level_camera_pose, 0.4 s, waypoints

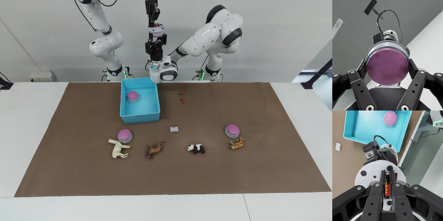R -64 382 797, -10 99 -5, -39 1 92, 10. L -41 412 793, 3 -100 -2, 64 1 76, 79. Camera 891, 2 81 58, 100 -2 0
R484596449490599495461501592010 L490603448503400498564501576079

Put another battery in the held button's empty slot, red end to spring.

R486595451490599495462501592000 L490603448503400498565501576039
